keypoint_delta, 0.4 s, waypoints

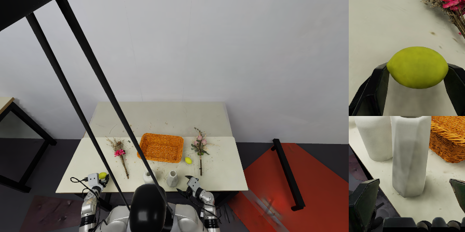R 69 920 278, -74 38 55, 60 1 80, 82. L -405 958 325, -7 50 87, 98 -13 15, 53. Camera 1014, 2 76 64, 100 -2 0

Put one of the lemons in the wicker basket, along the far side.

R499500499499499500499500500 L607453587515486497547496512
